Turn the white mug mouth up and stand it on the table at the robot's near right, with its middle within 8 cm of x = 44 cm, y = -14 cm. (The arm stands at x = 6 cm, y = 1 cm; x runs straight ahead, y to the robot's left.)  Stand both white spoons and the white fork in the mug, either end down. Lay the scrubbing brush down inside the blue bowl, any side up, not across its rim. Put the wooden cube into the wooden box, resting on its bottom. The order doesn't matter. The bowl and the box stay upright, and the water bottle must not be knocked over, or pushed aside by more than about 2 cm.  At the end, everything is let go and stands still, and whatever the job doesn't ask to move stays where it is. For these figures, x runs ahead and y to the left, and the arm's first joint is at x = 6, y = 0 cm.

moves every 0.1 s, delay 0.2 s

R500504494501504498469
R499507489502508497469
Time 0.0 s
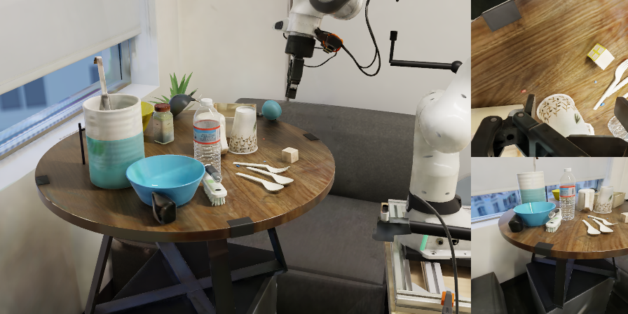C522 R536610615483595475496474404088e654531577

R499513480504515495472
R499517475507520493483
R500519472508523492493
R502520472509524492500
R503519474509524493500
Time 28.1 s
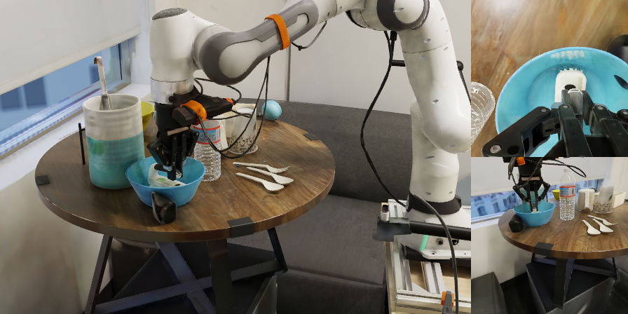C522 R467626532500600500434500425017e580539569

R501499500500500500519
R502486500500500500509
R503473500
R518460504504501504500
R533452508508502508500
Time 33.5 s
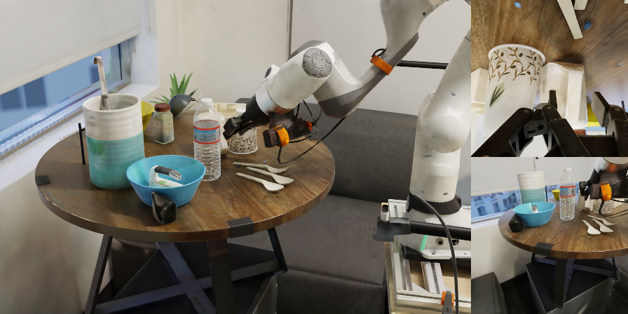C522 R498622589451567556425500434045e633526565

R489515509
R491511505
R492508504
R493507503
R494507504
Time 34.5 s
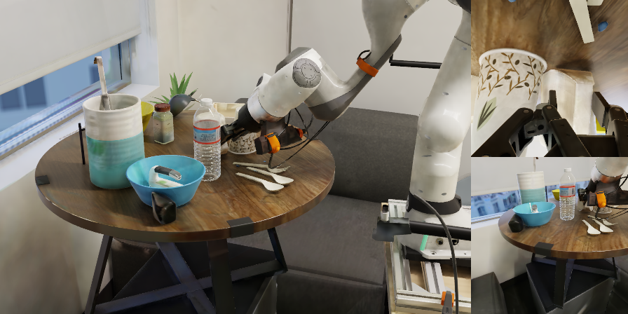C522 R493629594451567556425500434045e624526568

R498501500
hold
hold
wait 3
R500501500500500500460
R500500500500500500460
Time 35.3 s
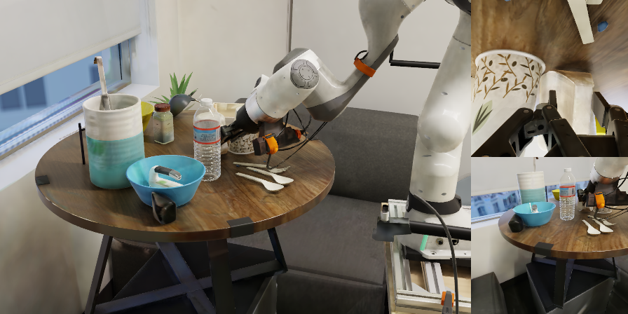C522 R492630595451567556425500434045e623526568

R500500500500500500460
R500500501500501500468
R501500501500501500478
R501500501500501500480
R501500501500501500480
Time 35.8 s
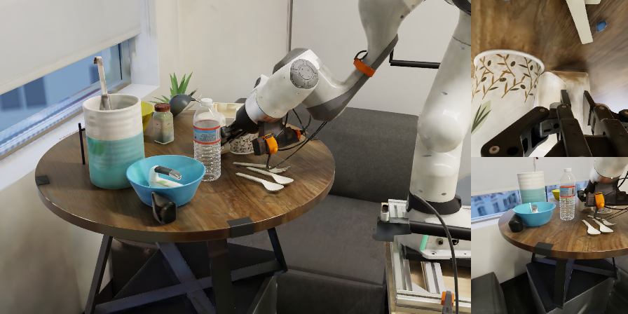C522 R492630595451567555425500434020e623526569

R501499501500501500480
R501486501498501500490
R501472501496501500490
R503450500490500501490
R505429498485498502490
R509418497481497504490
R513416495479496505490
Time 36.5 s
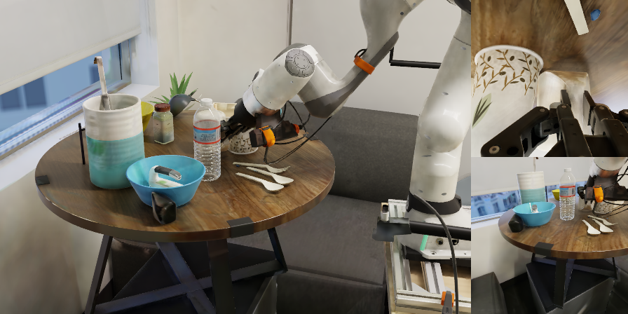C522 R492626595453572551423495437020e626526569

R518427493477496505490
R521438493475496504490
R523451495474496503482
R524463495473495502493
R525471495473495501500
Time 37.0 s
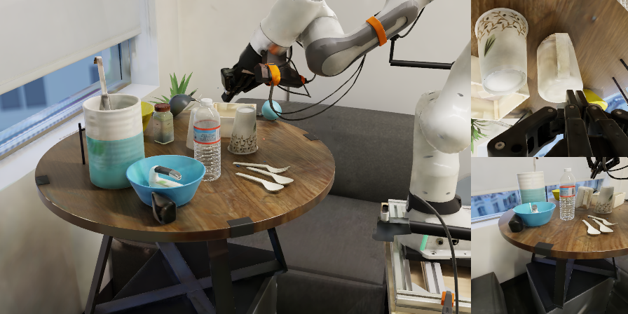C522 R494600596448580529423472442003e643528573

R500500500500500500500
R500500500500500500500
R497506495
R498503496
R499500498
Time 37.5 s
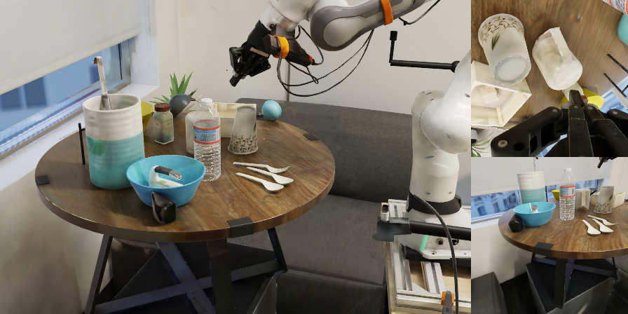C522 R498593598447583517423462448000e650529577

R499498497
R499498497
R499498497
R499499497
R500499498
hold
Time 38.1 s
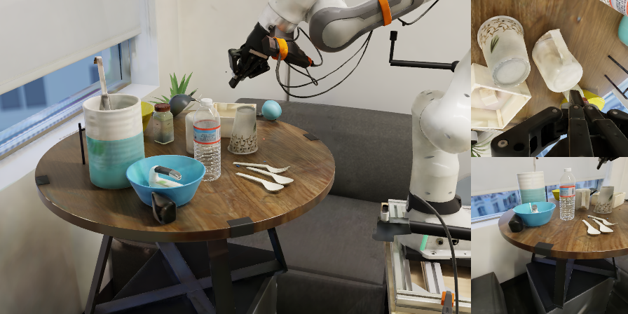C522 R497593598447583517423462448000e650529577

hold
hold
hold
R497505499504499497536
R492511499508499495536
